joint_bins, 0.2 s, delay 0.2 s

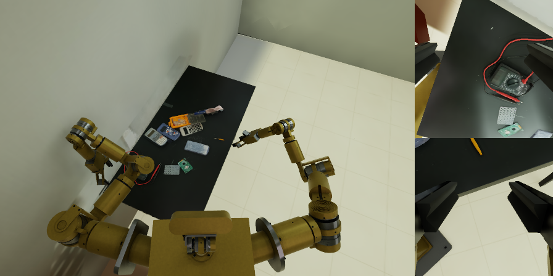R joints -48 55 74 -80 54 88 -20, 599 -234 76, 30 41 -86, 73 -68 -7, 59. L joints 2 106 -133 -98 97 136 -22, 343 495 178, -1 -1 -100, 100 2 -1, 91. Camera -113 -6 1324, 51 -2 -86, -3 -100 1

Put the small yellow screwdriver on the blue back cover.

139 147 131 182 135 105 64 129 128 128 128 128 128 128 128 255
